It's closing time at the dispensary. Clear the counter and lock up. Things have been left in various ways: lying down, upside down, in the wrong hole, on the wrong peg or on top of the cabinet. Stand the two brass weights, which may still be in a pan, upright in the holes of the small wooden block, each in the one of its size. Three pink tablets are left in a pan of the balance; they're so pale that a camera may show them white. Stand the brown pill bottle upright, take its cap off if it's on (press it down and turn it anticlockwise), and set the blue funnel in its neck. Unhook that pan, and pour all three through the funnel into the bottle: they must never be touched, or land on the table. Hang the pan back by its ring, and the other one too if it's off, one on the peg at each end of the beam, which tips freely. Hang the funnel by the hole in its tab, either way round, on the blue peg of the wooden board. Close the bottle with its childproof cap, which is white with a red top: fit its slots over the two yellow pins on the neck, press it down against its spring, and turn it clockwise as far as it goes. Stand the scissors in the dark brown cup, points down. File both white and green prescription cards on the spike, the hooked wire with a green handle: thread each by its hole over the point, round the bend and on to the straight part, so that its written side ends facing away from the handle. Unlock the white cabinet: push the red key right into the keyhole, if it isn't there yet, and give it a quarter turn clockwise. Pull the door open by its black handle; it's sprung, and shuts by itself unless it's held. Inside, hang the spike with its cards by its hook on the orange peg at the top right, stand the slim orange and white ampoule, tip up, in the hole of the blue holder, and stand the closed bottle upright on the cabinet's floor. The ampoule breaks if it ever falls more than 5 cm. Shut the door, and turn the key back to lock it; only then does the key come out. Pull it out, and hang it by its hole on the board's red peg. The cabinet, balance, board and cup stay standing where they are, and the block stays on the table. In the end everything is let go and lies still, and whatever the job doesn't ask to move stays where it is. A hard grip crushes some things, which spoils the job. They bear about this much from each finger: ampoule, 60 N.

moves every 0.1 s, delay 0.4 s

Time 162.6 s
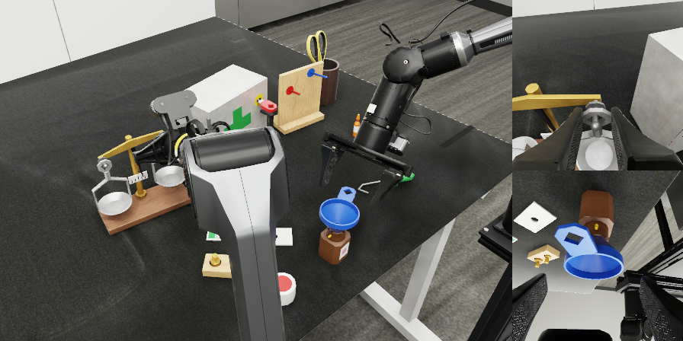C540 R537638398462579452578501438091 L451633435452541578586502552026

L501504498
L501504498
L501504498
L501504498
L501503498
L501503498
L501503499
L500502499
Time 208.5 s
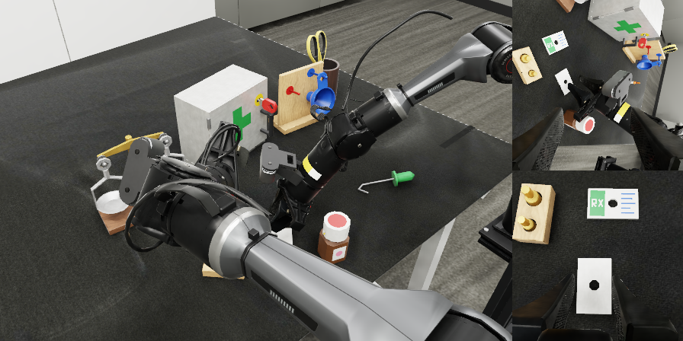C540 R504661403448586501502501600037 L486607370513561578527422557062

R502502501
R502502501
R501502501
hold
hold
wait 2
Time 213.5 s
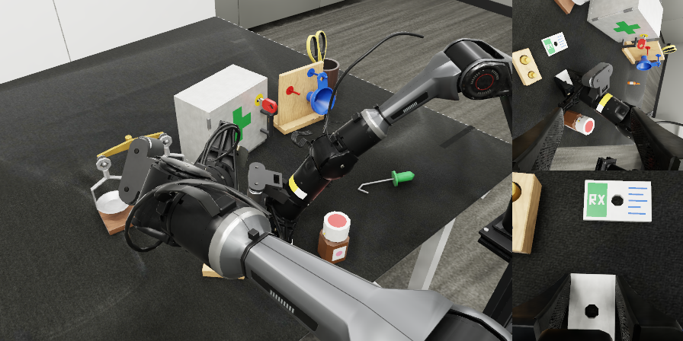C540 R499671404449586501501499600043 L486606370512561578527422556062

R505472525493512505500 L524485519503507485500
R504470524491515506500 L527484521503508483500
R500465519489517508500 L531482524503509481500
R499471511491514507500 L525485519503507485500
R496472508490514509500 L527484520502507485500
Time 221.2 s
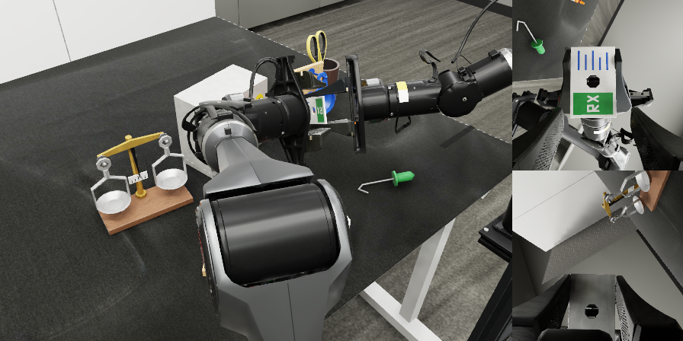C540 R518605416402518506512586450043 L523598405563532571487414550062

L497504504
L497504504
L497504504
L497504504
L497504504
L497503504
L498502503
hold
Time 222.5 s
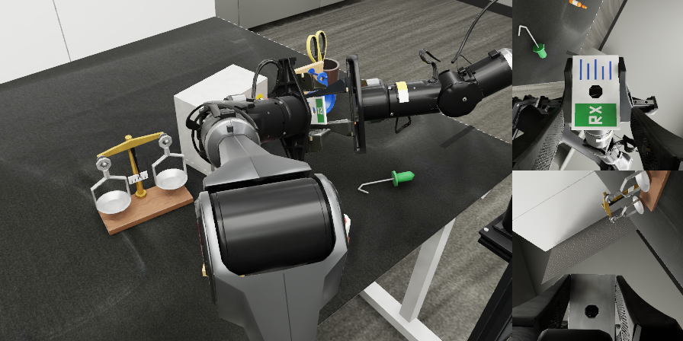C540 R519605416402518506512586450043 L523600407561533572488414550062

L500500500500500500488
hold
hold
hold
L500499500500500500506
hold
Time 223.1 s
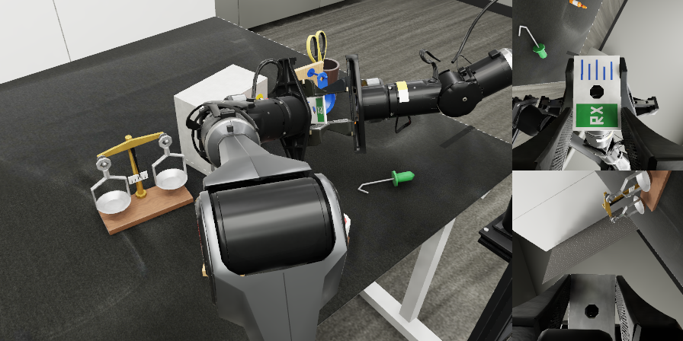C540 R519605416402517506512586450043 L523600407562533571488414550043

hold
hold
R500500500500500499516
R500500500500500499516
R500501500500500499509
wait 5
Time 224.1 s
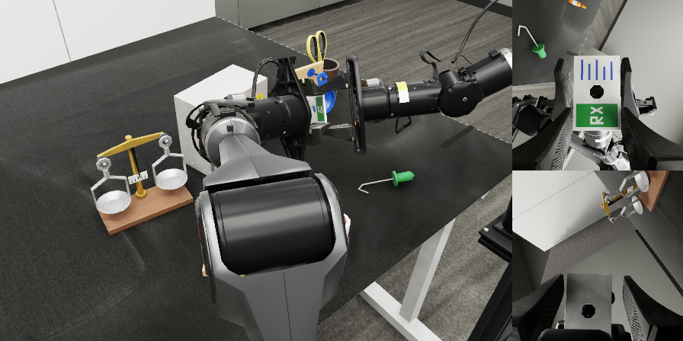C540 R519605416402518506513586451058 L523599407561533572488414550043

R499498501
R499498501
hold
hold
hold
hold
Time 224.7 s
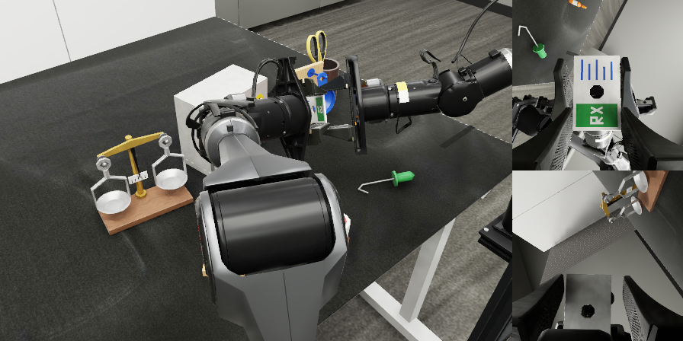C540 R519606416402518506513586450058 L523599407561533572488414550043

R513499500 L491499497497500504500
R526499499501501499500 L482498494493499508500
R538499498503500498500 L470494492490496511500
R543502497504499496500 L462490491489493513500
R532505496503499496500 L470491493492494510500
R524504499509498494500 L468491493493492510500
R520502502516497492500 L464491492493490510500
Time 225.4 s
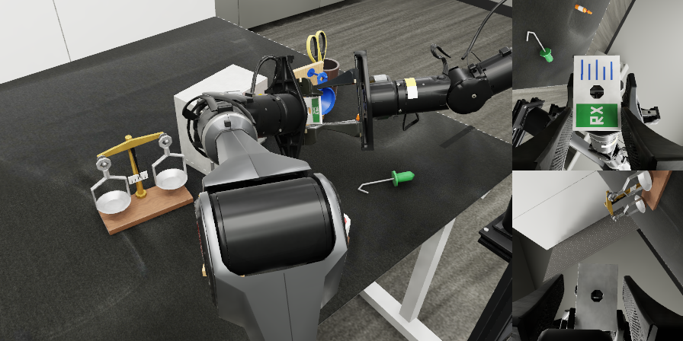C540 R525603416402517507511586451058 L518600406558542570493417555043

R516503503515497492500 L468491493494491508500
R513506504515497491500 L466489492495489509500
R510508505515497490500 L463489492495487509500
R507507504513497492500 L467489492496488508500
R507509504514496491500 L465487491496487508500
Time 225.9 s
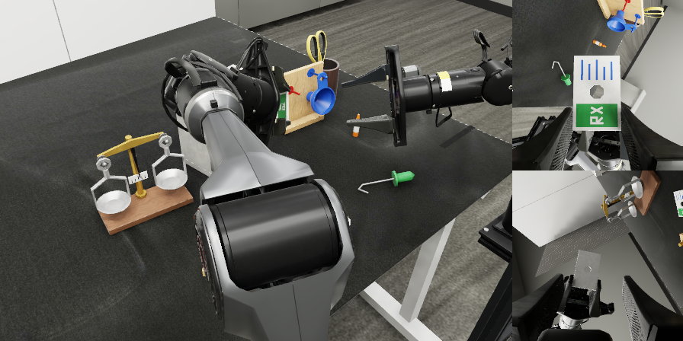C540 R535602415403522506517590460058 L506597404544556570499422563043

R506509504516495490500 L462486490496486508500
R505508504515495491500 L467487491497488507500
R506509505516494491500 L465485489498486507500
R506510507517494490500 L464483488498485507500
R505508506514495491500 L469485489499487506500
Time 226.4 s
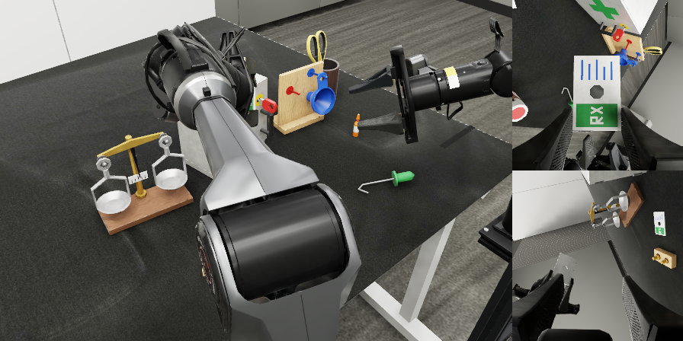C540 R539605416406533507531593479058 L491592402524566571497427568043

R506510507514494490500 L471484489499487506500
R506512508516493488500 L472484489500488506500
R507515509518492486500 L480488491500491504500
R507517509518491484500 L488492494501495502500
R508520510519490483500 L496495496
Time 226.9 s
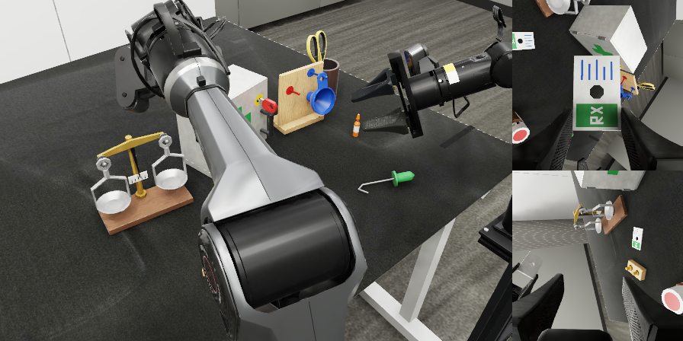C540 R541607418410542507542591500058 L479588399506569572492429569043

R508521511519490483500 L498496497
R509522512518489482500 L499496497
R509522513518489482500 L498496498
R511523513517488482500 L499497498
R511523513516488482500 L499498499
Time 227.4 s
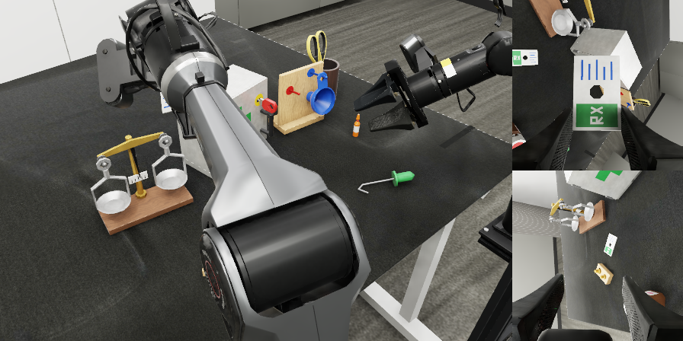C540 R544612421417556508556579526058 L473585397497570572489428569043

R512524513515487481500
R512524513515487481500
R514524513514486480500
R514523514513486480500
R515523514512485480500
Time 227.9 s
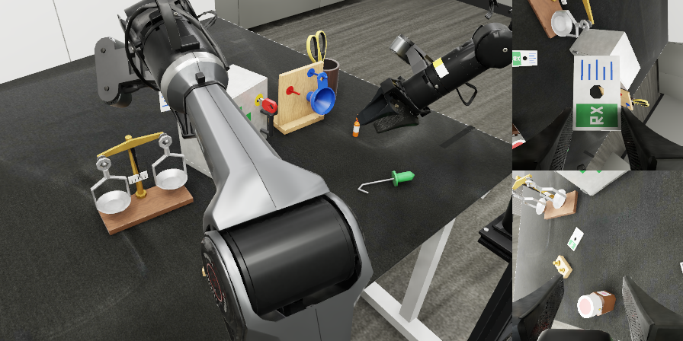C540 R548619425431572510565555553058 L473584396497569572489428568043

R516524514511485480500
R517524513510484480500
R518524513509484480500
R518523513507483480500
R519523513506483480500
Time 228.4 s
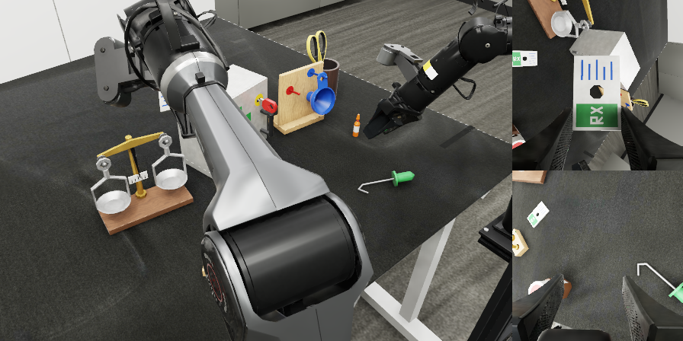C540 R553626429447584511563531571058 L473584396497569572489428568043

R519523513505483480500
R520523512504483480500
R521523512503482480500
R521523512502482480500
R522523512501482480500
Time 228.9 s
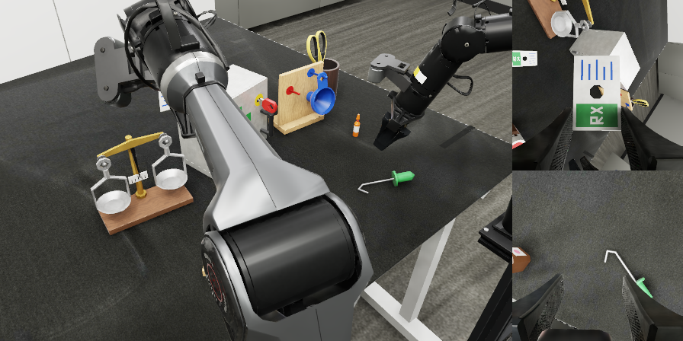C540 R560634434466593510549508587058 L473584396497569572489428568043

R522523511500482480500
R522523511498481480500
R522524511497481481500
R521525511497482483500
R519524510497485485500
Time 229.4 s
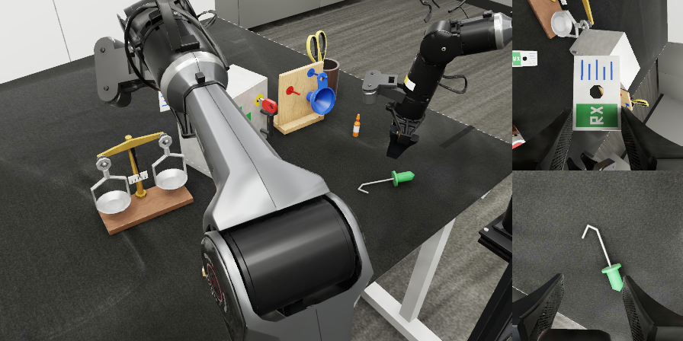C540 R568643438490599507524495597058 L473584396497569572489428568043

R516521508497488487500
R514518505497491490500
R511516504498494492500
R510514503498496494500
R509514502498497495500
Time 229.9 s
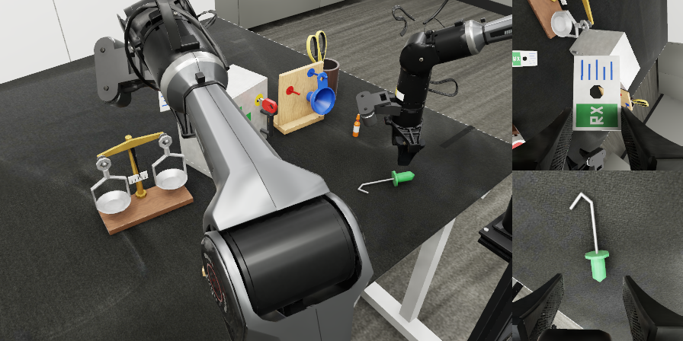C540 R573651442508600504500496600058 L473584396497569572489428568043

R509514502498497495500
R510515501498498495500
R510515501499498495500
R509512500499498496500
R508509500499499496500
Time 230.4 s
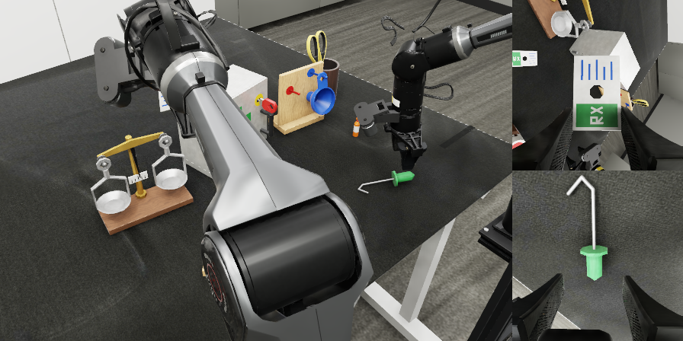C540 R575654443513599502494499600058 L473584396497569572489428568043

R507507500499499497500
R507506500499500497500
R506506500500500497500
R506506499500500497500
R505505499
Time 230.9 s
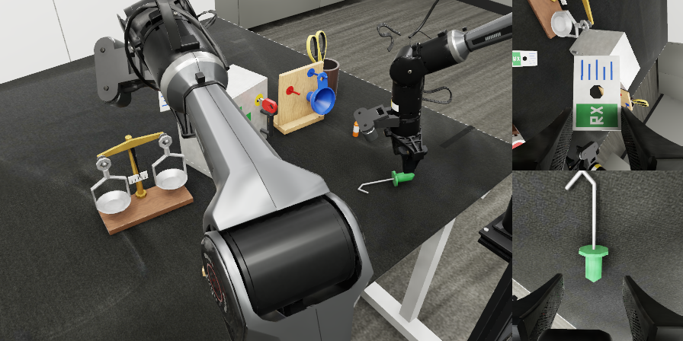C540 R576657443515599501492500600058 L473584396497569572489428568043

R503503499
R501502500
hold
hold
hold
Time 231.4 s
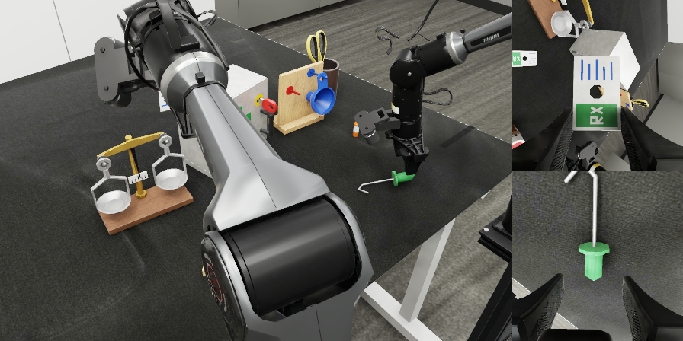C540 R578658443517598501491501600058 L473584396497569572489428568043

hold
R501508500500501500490
R501515500500501501490
R500518501500501501495
R500512502
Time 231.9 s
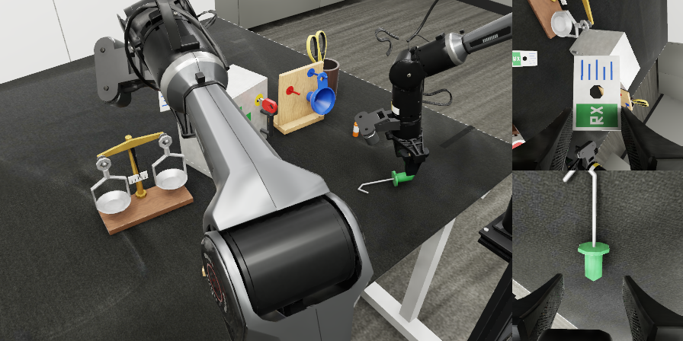C540 R578659443518598501491501600058 L473584396497569572489428568043

R500509502
R502508501
R503509500
R503509500500501499500
R502509501
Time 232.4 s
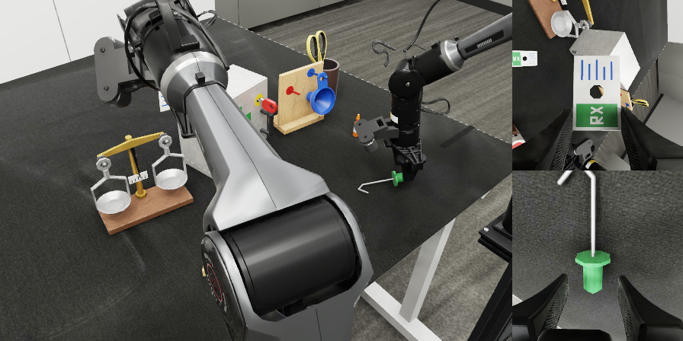C540 R578664444516599501492500600049 L473584396497569572489428568043

R502509501
R502508501
R501504501
R501502501499499500500
hold
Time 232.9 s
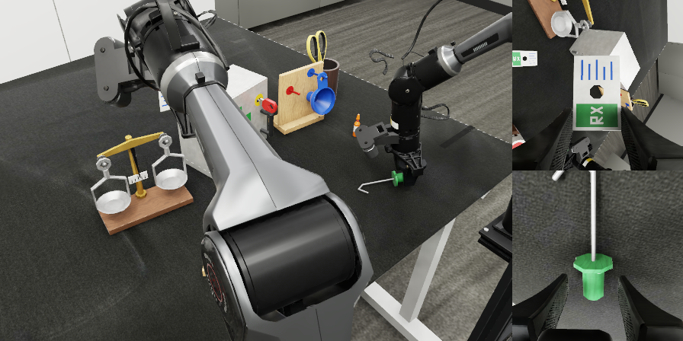C540 R579667443518598501493501600049 L473584396497569572489428568043

hold
hold
hold
R500500500500500500462
R499500500500500500462
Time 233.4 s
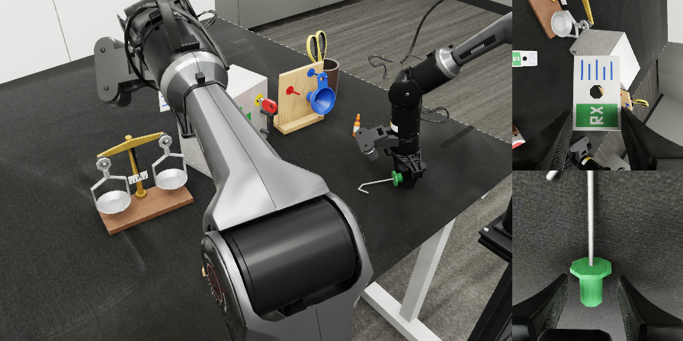C540 R579669443517598501492501600049 L473584396497569572489428568043

R499500499500500500476
R500499499500500500492
R499499500500500500492
R500500500500500500492
hold
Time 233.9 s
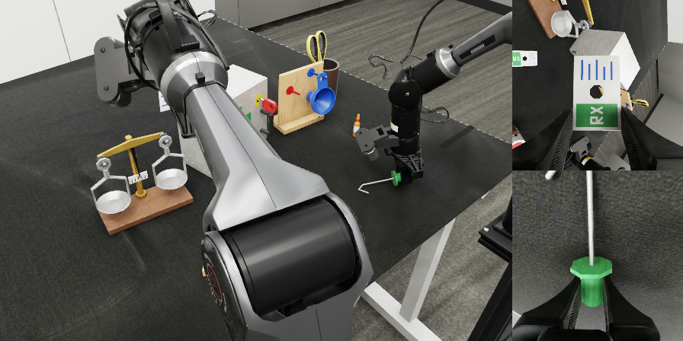C540 R579669444517598501492501600020 L473584396497569572489428568043

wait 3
R498485497499501501490 L504496505
R496470495 L508493510499500500500
R496469496 L507494510
R487467494500502506490 L511494515
R479466493501503511490 L515492520
R478468493502504512490 L515492520
R470474493502504515490 L514497519
R463480492503504518490 L513501518
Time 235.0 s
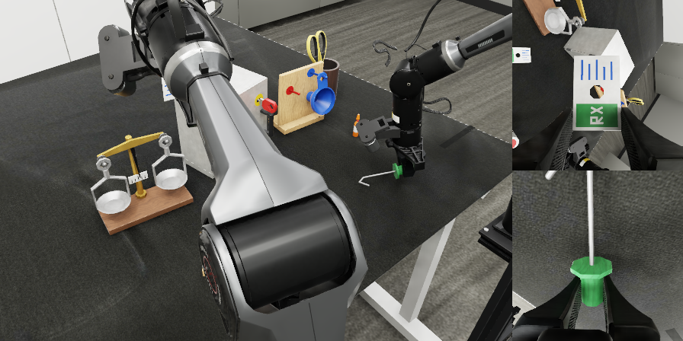C540 R578662443517599500494501600019 L475580399496568573488427568043

R464484493503503517490 L511503516
R459485492502504519490 L506504510
R455485491501505520490 L502505505
R462486492501504517490 L501505503
R460485491501505518490 L501505502
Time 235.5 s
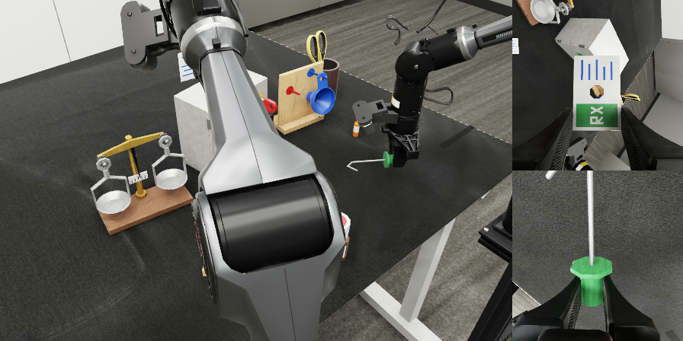C540 R568653439499600502497498600019 L481576406497569573488428568043

R457484490500506520490 L501505502
R463486492500505517490 L501505502
R461483491499506518490 L501504502
R459482490499506519490 L500503502
R461482491499506518490
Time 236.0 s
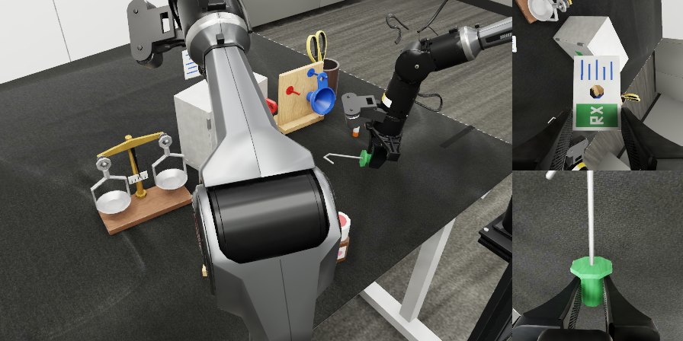C540 R554651436479598502503498600019 L482577407497569572488428568043

R459480491498506519490
R457479490497507519490
R461480491497506517490
R460479490496507518490
R458478489495507519490
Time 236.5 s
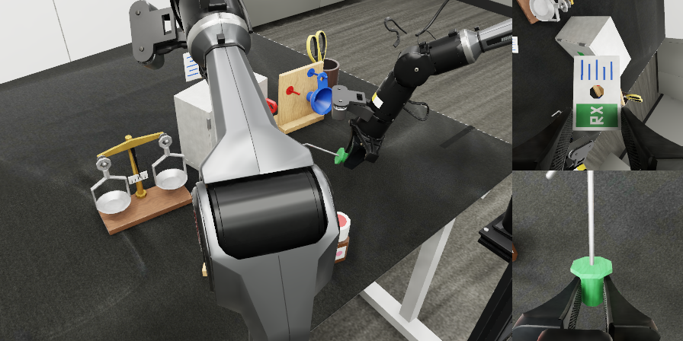C540 R542647432461592503510501600019 L482578408497570572488429569043

R463479491496507517490
R462476491495507518490
R460474490494508519490
R465477492495507516490
R464475492495507517490
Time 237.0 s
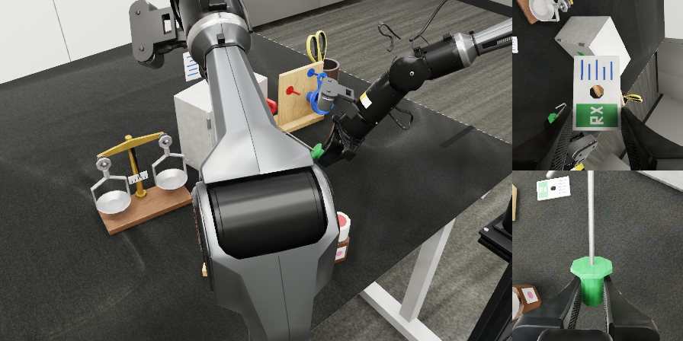C540 R528642428443582503517509598019 L482578408496570572488429569043

R462473492495508519490
R468475493496506516490
R467474490494506517490
R465473486492506517490
R471477488493505514490
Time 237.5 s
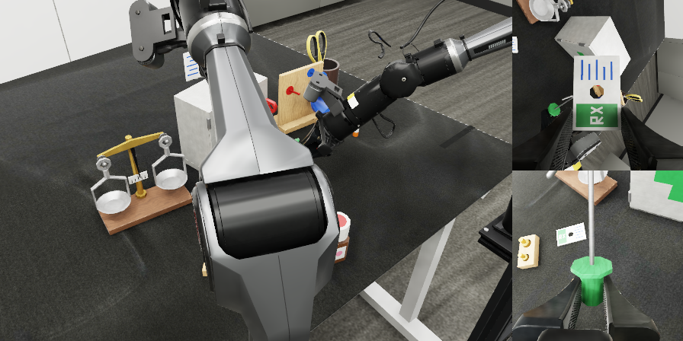C540 R513635423427568503523520595019 L482578408496570572488429569043

R470473493493507517490
R468468497493510520490
R462464495491511524490
R461461492491511525490
R462461490491510525490
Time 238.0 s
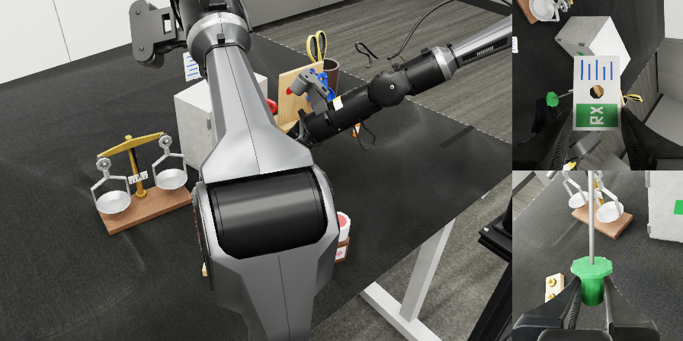C540 R502629419417556504527534590019 L482578408496570572488429569043

R465462490491510524490
R469464491489510523490
R472465491489510523490
R475467490489510523490
R476468489489510524490
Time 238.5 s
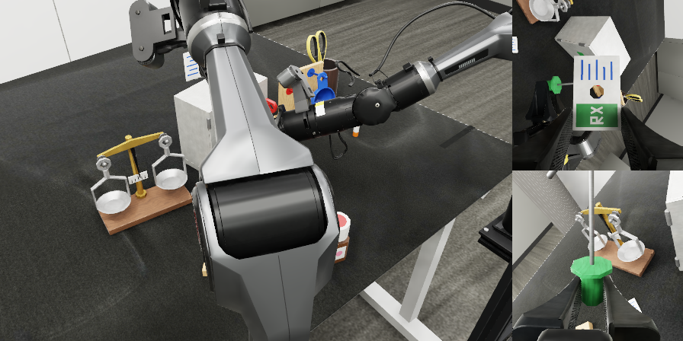C540 R487619415406531512528553580019 L482578408496570572488429569043

R479469489489510524490
R482470489488510523490
R486473488489509523490
R488475487489509523490
R491478487490507520490 L500500500501500500500
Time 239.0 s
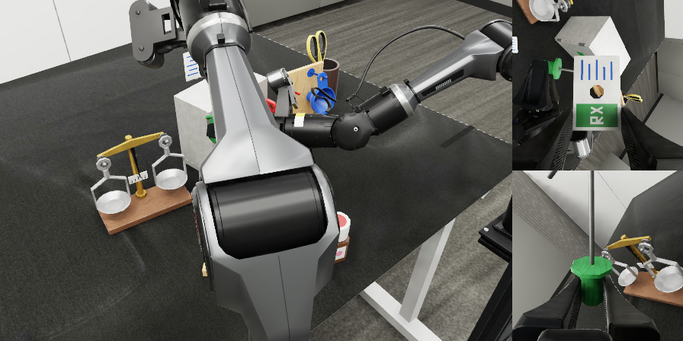C540 R476611411403507522521571568019 L482578408496570572488429569043

R493481487492506518490 L500499501
R497484492495504512490 L501504505
R500487496498503508490 L501508508
R502488499499502505490 L501511509
R502488500499501504490 L502510508
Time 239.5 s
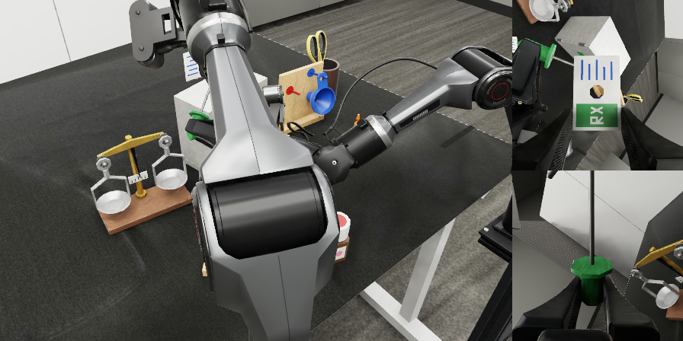C540 R469606405406487533508583555019 L482578408496570572488429569043

R502489500500501504490 L502510507
R501489499500500503490 L502509506
R501490499 L502510507
R501493499 L502510507
R501495499 L502510507
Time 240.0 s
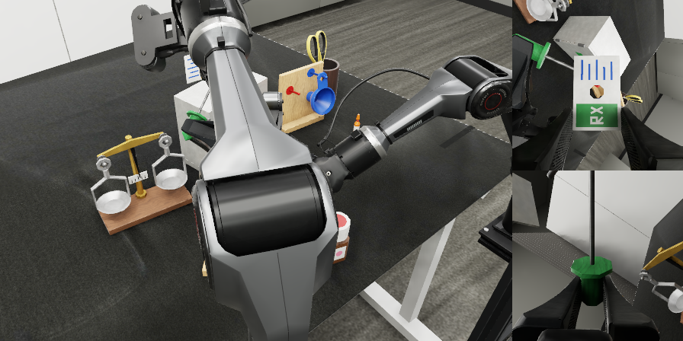C540 R469605405408484535506585553019 L482580410496569572488428568043

R501495499 L502508506
R501496500 L502506504
R501496500 L502504503
R500497500 L501503502
L501503502
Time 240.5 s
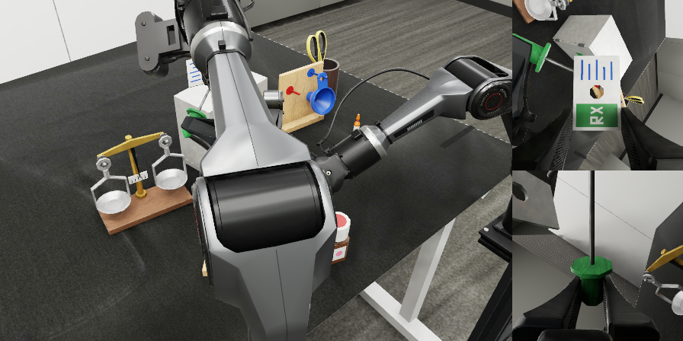C540 R469604404408483536505585553019 L482583411496569572489428568043

L501503502
L501503501
L501502501
hold
hold
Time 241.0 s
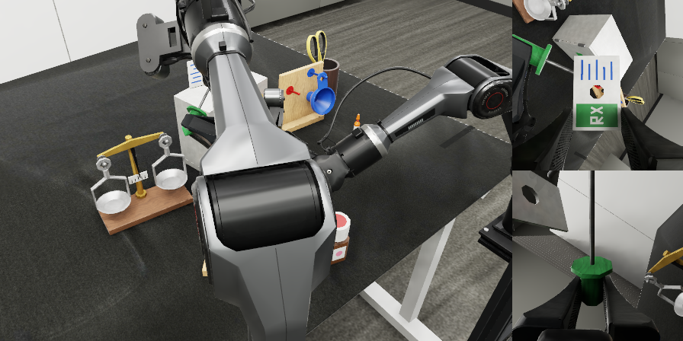C540 R469603405408482536504585553019 L482583412496569572489428568043

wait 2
R496499505505502501490 L497498500500496495500
R492498509510504501490 L494496499500493490500
R493499509510504500490 L494496499500493490500
R492505510510504500490 L493495499500493490500
R491508510508504500490 L494495500500493490500
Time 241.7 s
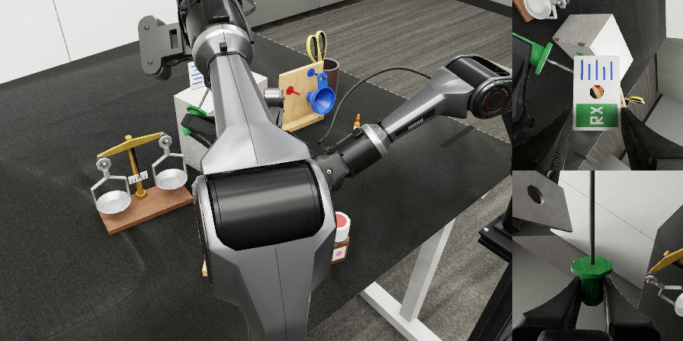C540 R469602404408482536504585553019 L482584412496569572488428568043

R492508508506504500490 L495496500500494491500
R493508507506504499490 L495496499500494492500
R493507508506504499490 L495496499500494492500
R492507509506504500490 L494495500500494492500
R494508506502503500490 L496498500500496495500
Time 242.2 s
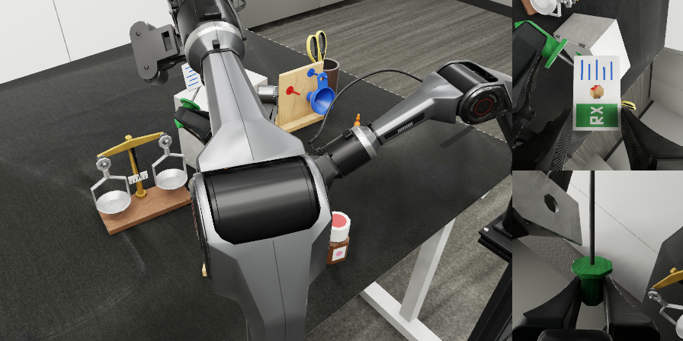C540 R466600406410475536503578563019 L480584413497569572472430566043

R497510503498502500490 L498500500500498499500
R499509502
R500509502
R500509502
R499509501
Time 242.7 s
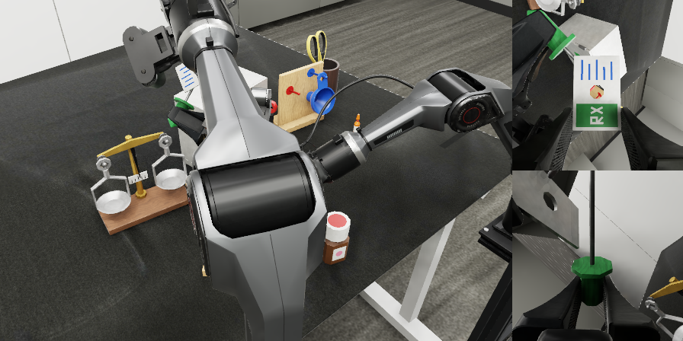C540 R464601408412472537504575566019 L478583413497570572464432564043

R499509501
R499509501
R499507501
R500504500
hold
hold
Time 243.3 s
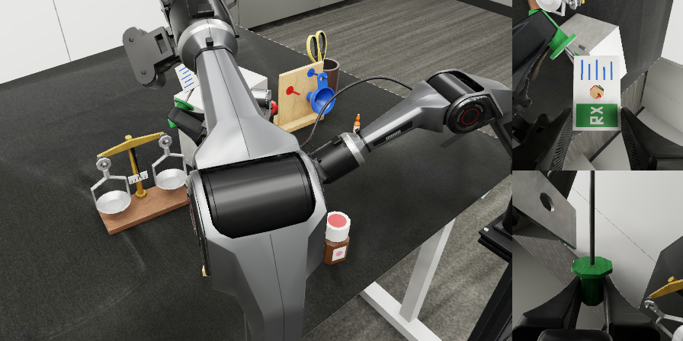C540 R464602408412473538505576565019 L478583413496570572463432564043

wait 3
L501499503
L502499505
L503499508
L505500510501501501500
L505501508
L505501509
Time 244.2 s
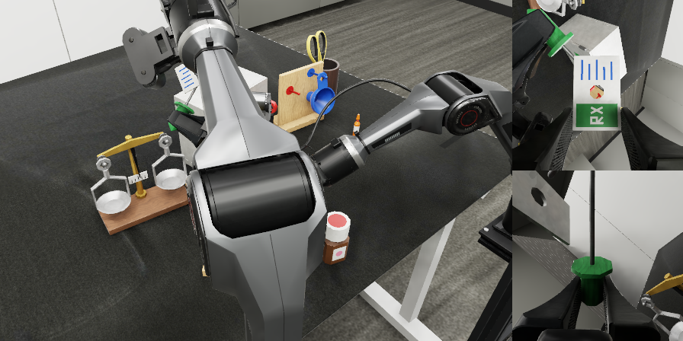C540 R463603408412473539505576565020 L477583413496570572463432564043

L505500510
L504500509
L503500506
L502500504
L502500503
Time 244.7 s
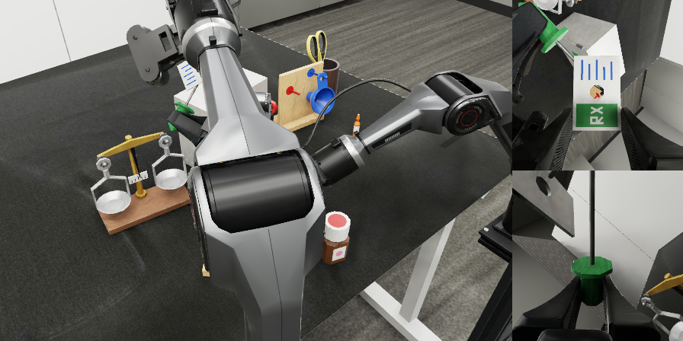C540 R463603408412473539505576565020 L479583416496569572464432564043

L502500503
L502500503
L501499503
L501499502
hold
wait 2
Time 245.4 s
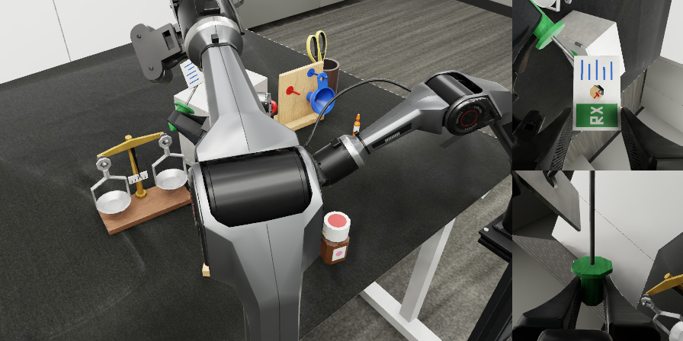C540 R463603408412473539505576565020 L479584417496569572464432564043

hold
R500504504505501497490 L500501503
R500507507511502495490 L500501505
R501508509513503494490 L501502507
R501505510513503495490 L502502507
R501504512513504495490 L503501507
R502503512514505495490 L503500507
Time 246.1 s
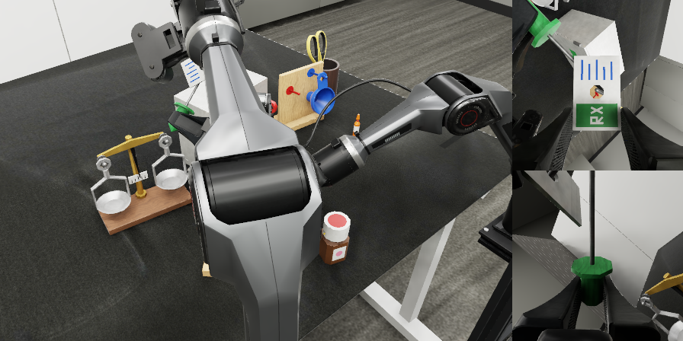C540 R464604408412474539507575566020 L480583418496569572464431563043

R503504513515505495490 L503500506
R503504514516505495490 L503500506
R503504515515505495490 L503501505
R503502515515505495490 L502502505
R503502512514504495490 L501506502
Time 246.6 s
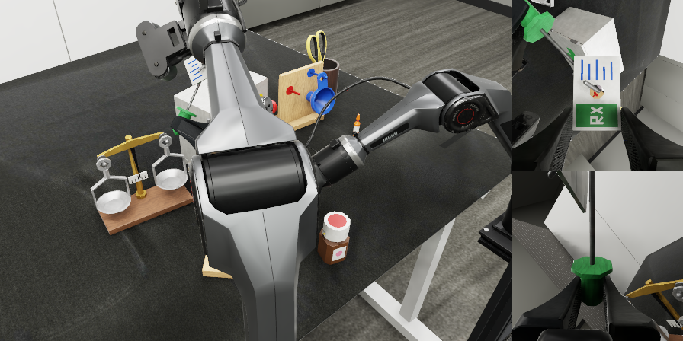C540 R464607411411475538516561578020 L480584421496569572464431563043

R503500510512503496490 L500508501498500499500
R503498508510503497490 L500510500
R502497506508502498490 L500509499
R501495503504501499490 L500504500
R500495501500500501490 L500499500501500500500
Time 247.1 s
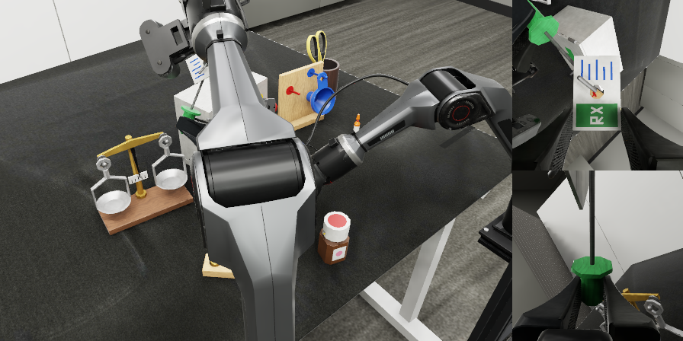C540 R465610417412474539524546586020 L481585423496569572464431563043

R500495501 L500497500
R500495501 L500497500
R500495501 L500498500
R500495501 L500498500
R500495501 L500498500
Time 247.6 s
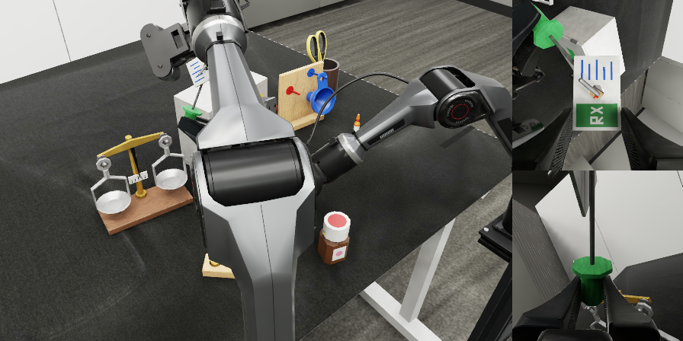C540 R466610417412474539526542587020 L481586423496570572464432564043

R500496501 L500498499
R500497500 L500498499
R500497500
hold
hold
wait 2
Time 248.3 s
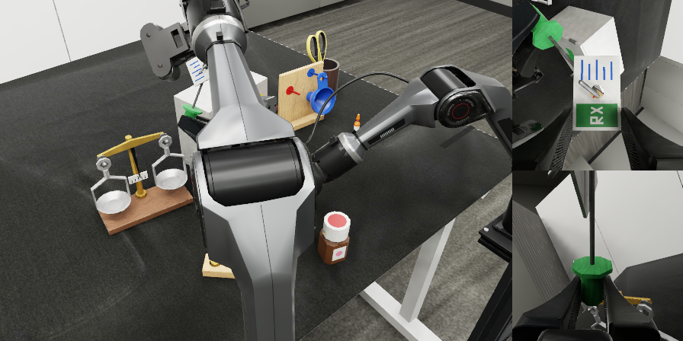C540 R466610417412474539526542587020 L481586423495569572464432564043

hold
hold
hold
hold
hold
